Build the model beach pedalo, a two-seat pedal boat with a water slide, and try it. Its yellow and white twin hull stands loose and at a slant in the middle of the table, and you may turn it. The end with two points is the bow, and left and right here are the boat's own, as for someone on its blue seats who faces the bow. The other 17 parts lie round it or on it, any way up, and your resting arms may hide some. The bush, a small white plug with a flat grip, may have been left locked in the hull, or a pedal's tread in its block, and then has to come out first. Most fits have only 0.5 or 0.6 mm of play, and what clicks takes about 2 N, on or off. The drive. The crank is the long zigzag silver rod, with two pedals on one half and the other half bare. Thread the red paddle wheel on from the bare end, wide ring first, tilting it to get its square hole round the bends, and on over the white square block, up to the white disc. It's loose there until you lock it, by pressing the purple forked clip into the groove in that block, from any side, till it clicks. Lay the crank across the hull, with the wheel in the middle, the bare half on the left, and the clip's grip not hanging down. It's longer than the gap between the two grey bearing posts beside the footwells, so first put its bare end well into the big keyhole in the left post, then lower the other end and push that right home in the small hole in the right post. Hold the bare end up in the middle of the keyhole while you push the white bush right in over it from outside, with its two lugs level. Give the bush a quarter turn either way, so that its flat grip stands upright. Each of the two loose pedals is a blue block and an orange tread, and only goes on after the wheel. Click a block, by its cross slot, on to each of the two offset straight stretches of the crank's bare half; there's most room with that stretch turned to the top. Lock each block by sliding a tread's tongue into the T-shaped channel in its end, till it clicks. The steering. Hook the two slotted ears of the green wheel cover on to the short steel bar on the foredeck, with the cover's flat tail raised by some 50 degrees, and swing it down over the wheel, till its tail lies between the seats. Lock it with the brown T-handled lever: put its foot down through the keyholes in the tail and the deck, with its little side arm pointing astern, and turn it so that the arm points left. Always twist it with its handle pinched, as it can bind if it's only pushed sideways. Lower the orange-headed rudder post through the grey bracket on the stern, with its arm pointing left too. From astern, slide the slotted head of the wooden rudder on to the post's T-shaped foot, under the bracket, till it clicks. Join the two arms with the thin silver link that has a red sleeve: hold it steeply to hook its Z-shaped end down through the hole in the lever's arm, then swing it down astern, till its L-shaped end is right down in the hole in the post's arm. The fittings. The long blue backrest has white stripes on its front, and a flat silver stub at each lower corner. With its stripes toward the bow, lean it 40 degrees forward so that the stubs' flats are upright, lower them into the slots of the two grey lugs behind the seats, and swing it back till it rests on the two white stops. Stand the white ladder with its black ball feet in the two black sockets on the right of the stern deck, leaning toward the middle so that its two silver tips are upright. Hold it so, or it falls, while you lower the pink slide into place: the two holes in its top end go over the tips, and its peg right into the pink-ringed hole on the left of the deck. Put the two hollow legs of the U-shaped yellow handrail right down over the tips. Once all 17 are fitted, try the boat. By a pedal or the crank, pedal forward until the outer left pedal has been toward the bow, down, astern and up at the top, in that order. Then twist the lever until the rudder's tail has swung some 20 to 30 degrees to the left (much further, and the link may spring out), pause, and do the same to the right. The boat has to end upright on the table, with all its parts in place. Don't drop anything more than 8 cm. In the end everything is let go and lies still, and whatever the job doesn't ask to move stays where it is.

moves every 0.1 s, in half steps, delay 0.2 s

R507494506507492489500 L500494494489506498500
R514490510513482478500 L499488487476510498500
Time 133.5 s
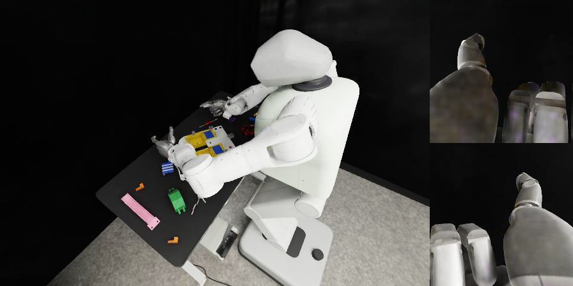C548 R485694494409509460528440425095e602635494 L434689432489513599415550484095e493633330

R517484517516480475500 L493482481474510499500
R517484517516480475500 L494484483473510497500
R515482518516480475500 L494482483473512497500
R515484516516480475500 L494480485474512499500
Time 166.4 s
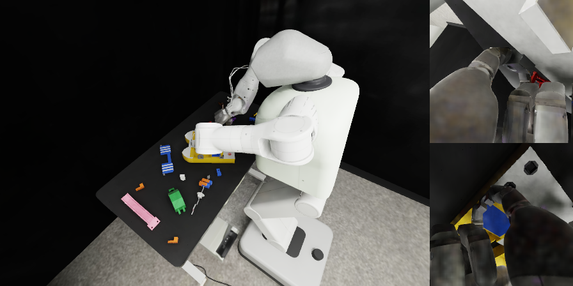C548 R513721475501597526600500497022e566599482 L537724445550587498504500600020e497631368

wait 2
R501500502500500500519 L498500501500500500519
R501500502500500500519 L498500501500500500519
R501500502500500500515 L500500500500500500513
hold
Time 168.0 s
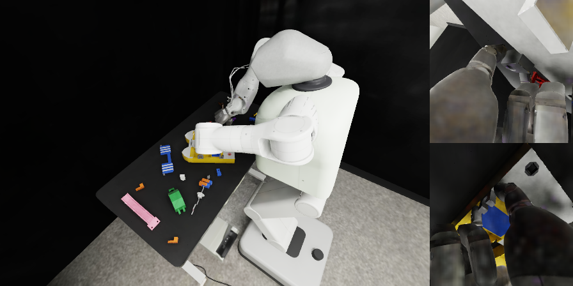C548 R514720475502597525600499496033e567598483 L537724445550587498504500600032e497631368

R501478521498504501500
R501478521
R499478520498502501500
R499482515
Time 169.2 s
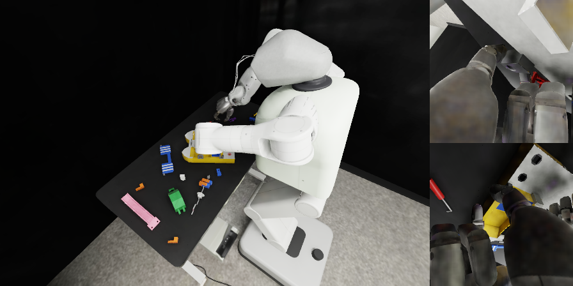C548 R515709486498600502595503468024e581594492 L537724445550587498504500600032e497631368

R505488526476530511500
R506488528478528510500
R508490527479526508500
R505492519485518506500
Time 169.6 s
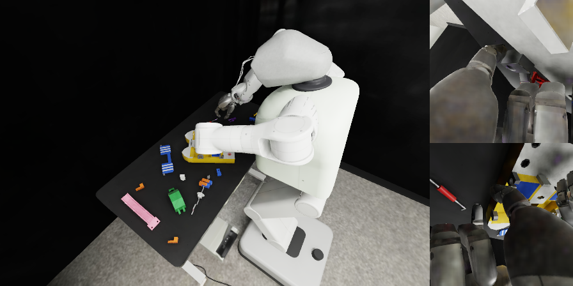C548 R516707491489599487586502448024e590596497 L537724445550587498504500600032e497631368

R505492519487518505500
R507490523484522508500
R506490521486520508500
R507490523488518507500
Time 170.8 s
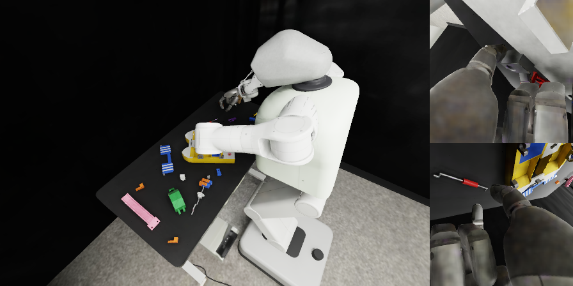C548 R520701505466588467560493420024e608601502 L537724445550587498504500600032e497631368

R508488521489516506500
R509488522488516507500
R508490521489514506500
R508490521491514505500
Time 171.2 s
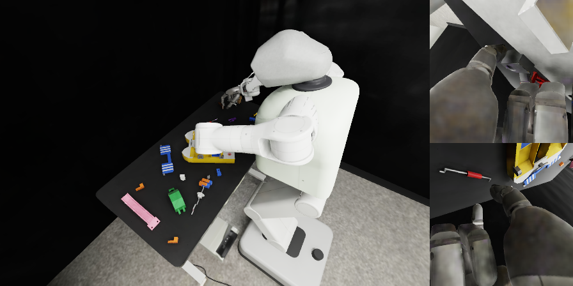C548 R521699508460585465552490415024e612602502 L537724445550587498504500600032e497631368

R509486522489516506500
R511486524490518508500
R510488520489516506500
R508486521489514506500
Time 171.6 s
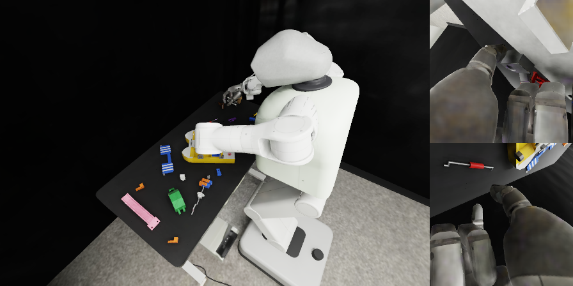C548 R523696513451579464542486410024e617603502 L537724445550587498504500600032e497631368

R509484522490514508500
R510486522490516508500
R510486520489516506500
R510484520488516507500
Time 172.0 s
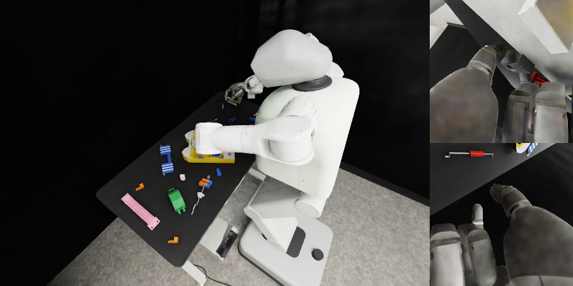C548 R525693517444575464534481408024e622604502 L537724445550587498504500600032e497631368

R510484522488516507500
R510484522488516507500
R509484518490514508500
R508484516490514508500
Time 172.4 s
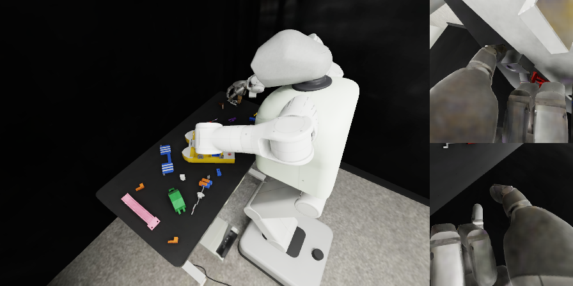C548 R527690522436569465524475406024e626604501 L537724445550587498504500600032e497631368

R509482518488516507500
R510480520486516508500
R506484517489512506500
R505482513488512509500
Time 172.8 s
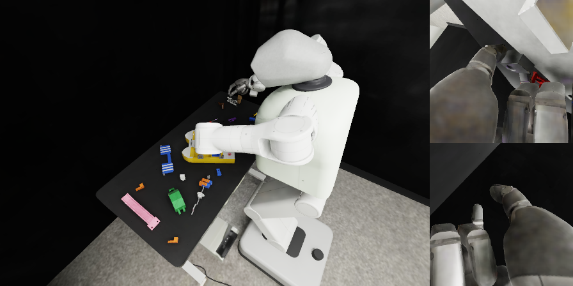C548 R529687525429562467515468406024e631605500 L537724445550587498504500600032e497631368

R508478514485516510500
R508478516484518508500
R504486509489510506500
R502484506488510507500
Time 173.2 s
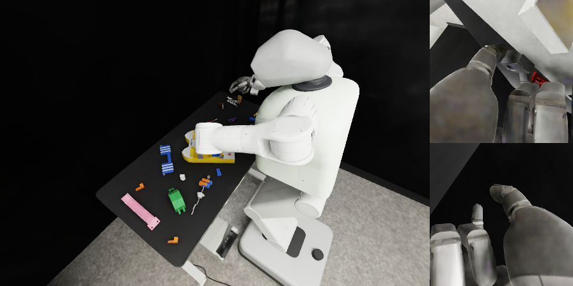C548 R530683529422554469507460409024e634605499 L537724445550587498504500600032e497631368

R505478507480516510500
R505478509482516509500
R501478504480516510500
R498472501475518512500
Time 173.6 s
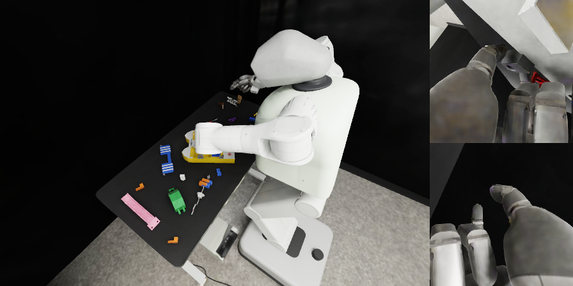C548 R531679530416546472501450413024e638606498 L537724445550587498504500600032e497631368

R500480500482512509500
R499482496479510508500
R494478489472514511500
R495484491481510507500
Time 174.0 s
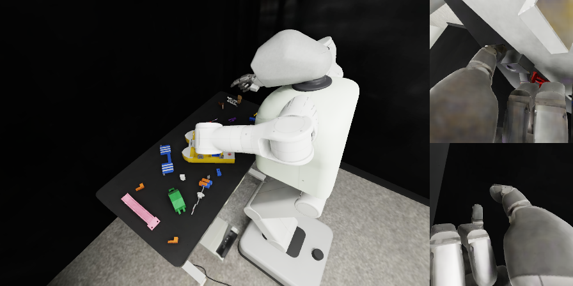C548 R531674530410535475496435424024e641606497 L537724445550587498504500600032e497631368

R496488489481508507500
R492484484474510510500
R493488488479508508500
R498496494493502503500
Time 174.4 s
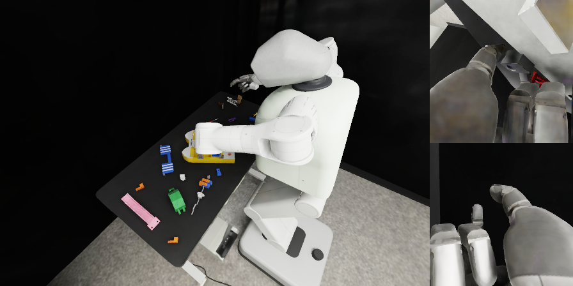C548 R530671528406526477495425435024e642606497 L537724445550587498504500600032e497631368

hold
hold
hold
R496494489486504503500
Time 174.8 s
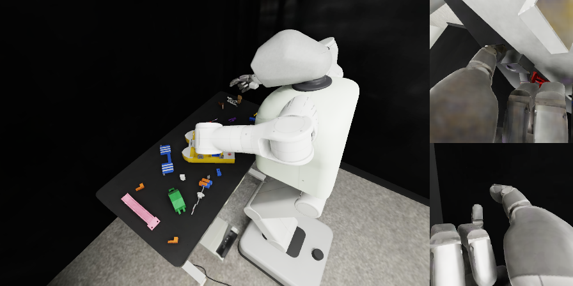C548 R529670527405522477496421439024e643606497 L537724445550587498504500600032e497631368

R492490479474508505500
R491490482479508506500
R493494481479506506500
R491494476472508506500
R492496479476506505500
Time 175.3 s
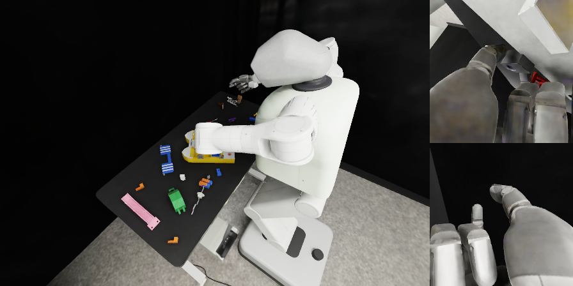C548 R528668523403515479497411454024e643606496 L537724445550587498504500600032e497631368

R494498479476506505500
R494500472472508506500
R494500479478506504500
R496502478477506502500
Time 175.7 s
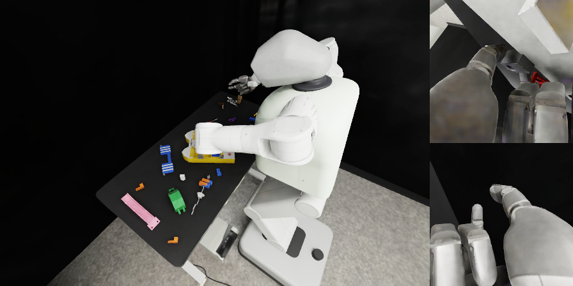C548 R526667517402507483498404473024e643606496 L537724445550587498504500600032e497631368

R496504474472508504500
R497504480477506502500
R497506480475506503500
R499508475469508503500
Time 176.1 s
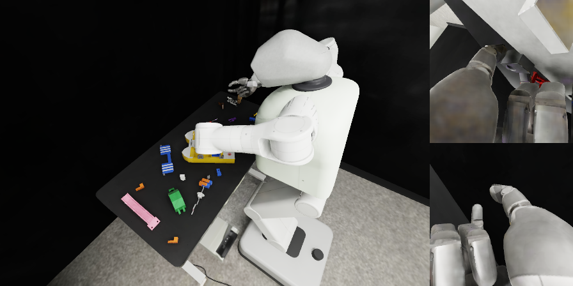C548 R526668513401502487500401489024e643606497 L537724445550587498504500600032e497631368

R500508483479506501500
R501510485478508500500
R503514480470510501500
R503512484478506500500
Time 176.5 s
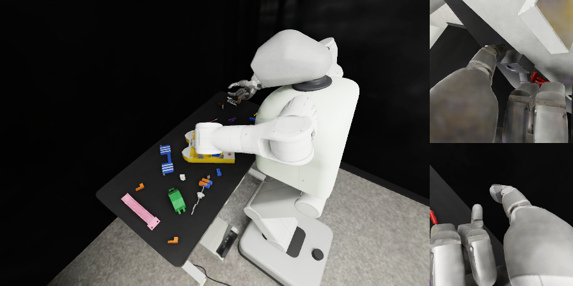C548 R526670509400499492501400509024e642607497 L537724445550587498504500600032e497631368

R505514485478508500500
R506518483473510497500
R505516485478508498500
R508518486478508498500
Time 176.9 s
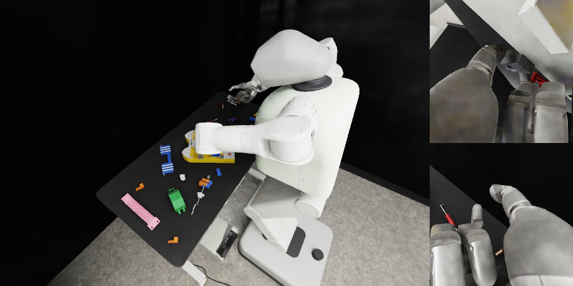C548 R526672506400498498501403524024e642607497 L537724445550587498504500600032e497631368

R510522486476510498500
R510522486478510498500
R510522488479510495500
R513522489479510495500
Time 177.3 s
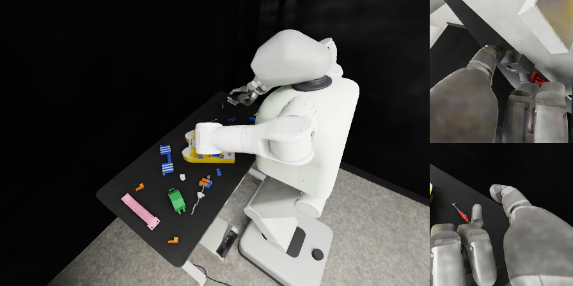C548 R528677503400500506502409542024e642607497 L537724445550587498504500600032e497631368

R513524489479510495500
R510516492486506497500
R511516494486506497500
R512520493481508496500
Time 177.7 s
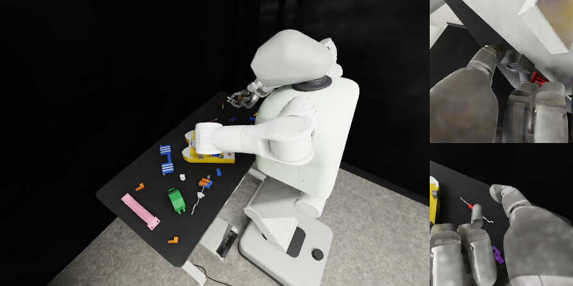C548 R531681501401505512503416554024e642608497 L537724445550587498504500600032e497631368

R514522491481510496500
R512520491485508495500
R512520493485508495500
R514522492483508496500
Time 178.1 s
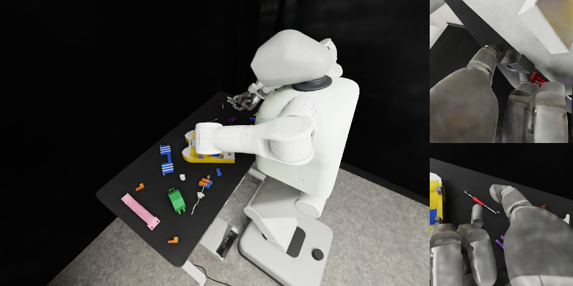C548 R533685499402510518504423564024e642608497 L537724445550587498504500600032e497631368

R516524492485508495500
R516524492485508495500
R511514494490506495500
R511514494490506495500
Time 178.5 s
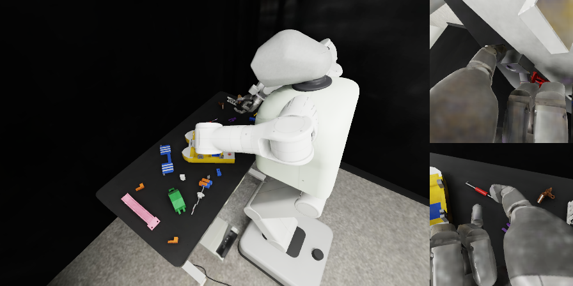C548 R536690498404516522505431572024e642608497 L537724445550587498504500600032e497631368

R515518494488508496500
R516522492485508495500
R516522492485508495500
R512518493488506496500
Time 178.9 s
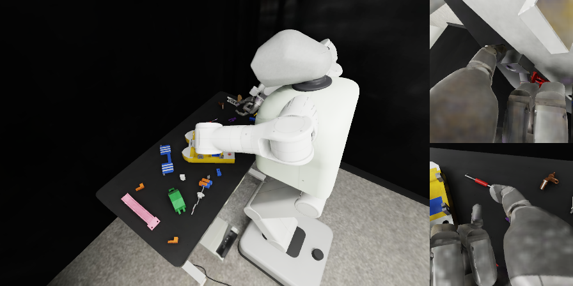C548 R539694496406521526507437577024e642609497 L537724445550587498504500600032e497631368

R512516493488506496500
R516518492487508494500
R518522491487508494500
R518522491487506494500
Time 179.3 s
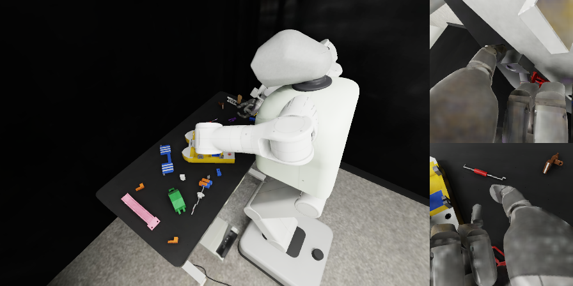C548 R542697495407526528509443582024e642609497 L537724445550587498504500600032e497631368

R516520492487506494500
R516518492487508494500
R518518491487508494500
R520520490487506494500
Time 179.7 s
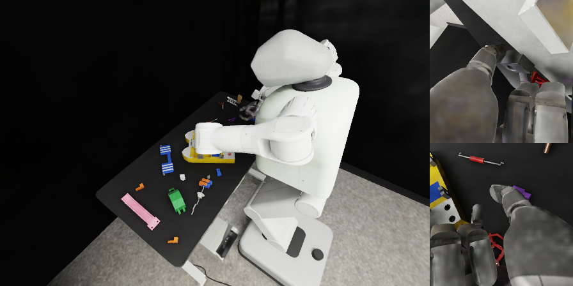C548 R545701493410532530511451586024e642609497 L537724445550587498504500600032e497631368

R520520490487506494500
R517520489487508494500
R511512494492506497500
R511512494494504496500
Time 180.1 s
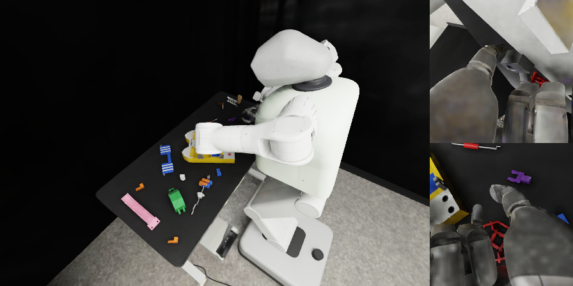C548 R550706491414540532514460590024e642610497 L537724445550587498504500600032e497631368

R515516490490506495500
R519518488487508494500
R519518488487508494500
R519520488490506495500
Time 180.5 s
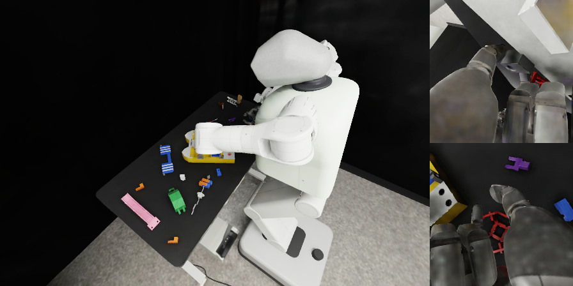C548 R553709489417545532517465592024e642610497 L537724445550587498504500600032e497631368

R514514492492504497500
R514512492492506497500
R517514489490506495500
R518516487487506494500
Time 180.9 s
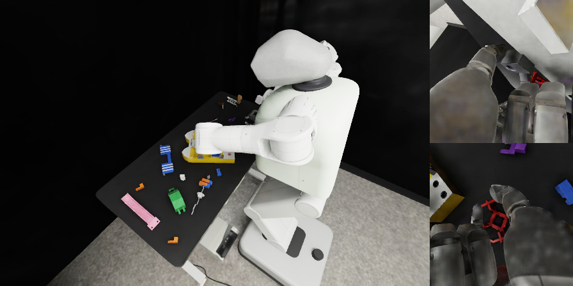C548 R556712488419549533520470593024e642611497 L537724445550587498504500600032e497631368

R518518487487508494500
R520518486487508494500
R515512490492504497500
R515512488492504497500
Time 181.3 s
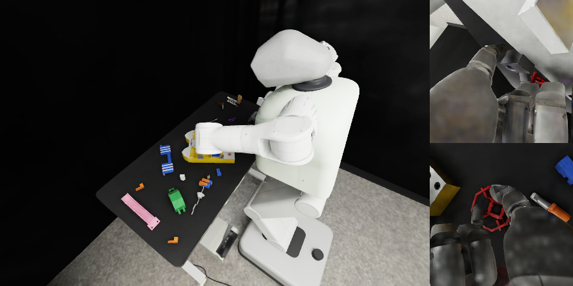C548 R560716485423556532524478595024e642611497 L537724445550587498504500600032e497631368

R517514487490506495500
R518514487490508495500
R518514485490506495500
R517512487490506495500
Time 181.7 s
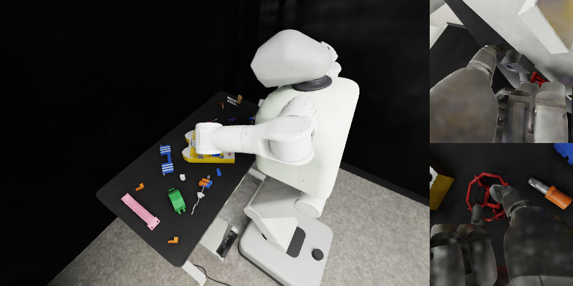C548 R564718482426560531527484595024e641612497 L537724445550587498504500600032e497631368

R513512489490506497500
R512510491493504498500
R510508492495504498500e507506497
R510506492494504496500
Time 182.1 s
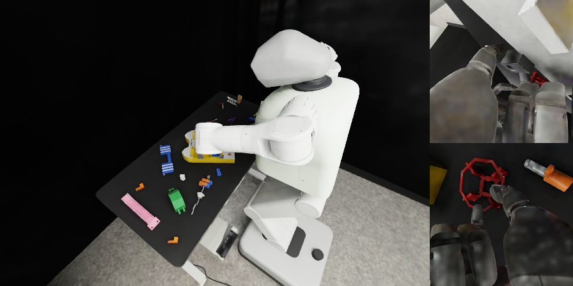C548 R566721480429563530530489595024e641612497 L537724445550587498504500600032e497631368

R515510490494504496500
R508508493495502498500
R508506493495502498500
R506504493495504498500
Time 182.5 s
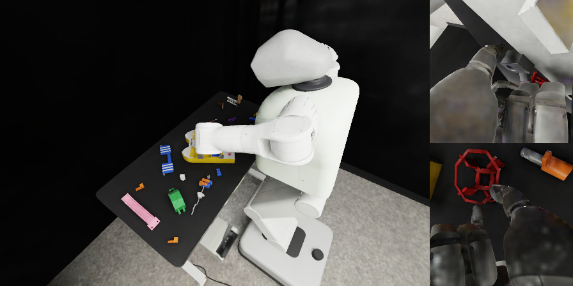C548 R568722478431566529532492594024e642613496 L537724445550587498504500600032e497631368

R507504495
R507506495496502500500
R505504496
R505504496497502499500
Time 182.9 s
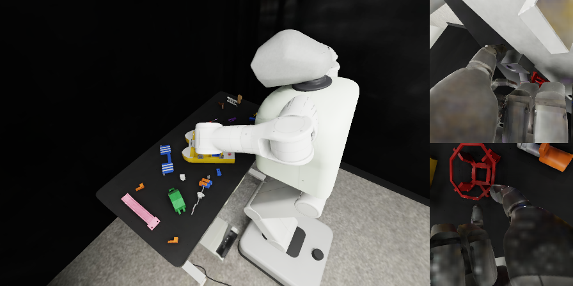C548 R570723478432567529534494594024e642613496 L537724445550587498504500600032e497631368

R505504496497502497500
R505504496
R505504496497502499500
R505504496
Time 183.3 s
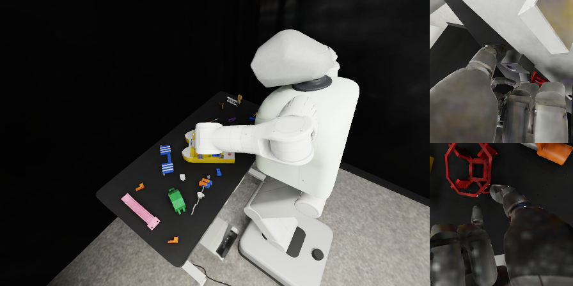C548 R571724477433569528535496594024e641613497 L537724445550587498504500600032e497631368

R503504497496502500500
R503502497
R505502496497502499500
R505504496
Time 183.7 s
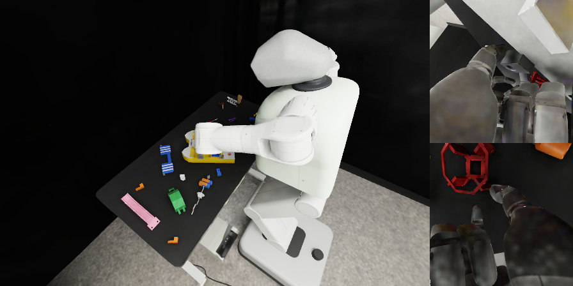C548 R572725476434570528536497593024e641614497 L537724445550587498504500600032e497631368

R503504497497502499500
hold
hold
hold
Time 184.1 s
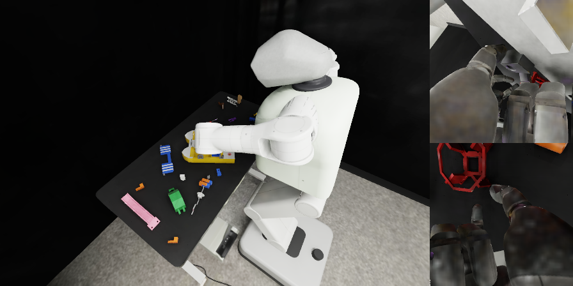C548 R572725475435571527537498593024e641614497 L537724445550587498504500600032e497631368

hold
R496506501500500500488
R491510504498500501488
R489510504
R489510504
R491510504
